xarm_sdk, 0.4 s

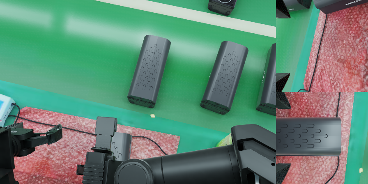R 279 94 93, 10 0 -100, 9 -100 1, 108. L 362 298 149, 52 -13 -85, -8 98 -20, 108. Camera 215 10 985, 33 6 -94, 18 -98 0
right.set_servo_cartesian([279.3, 93.6, 93.0, 179.7, -5.4, 5.4])
right.set_gripper_position(850)
left.set_servo_cartesian([361.9, 298.3, 148.8, -166.6, 29.6, -168.5])
left.set_gripper_position(850)

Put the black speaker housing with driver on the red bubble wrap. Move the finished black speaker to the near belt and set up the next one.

right.set_servo_cartesian([298.5, 56.6, 144.1, 180.1, -6.1, 5.3])
right.set_gripper_position(848)
left.set_servo_cartesian([361.7, 298.2, 148.7, -166.6, 29.6, -168.5])
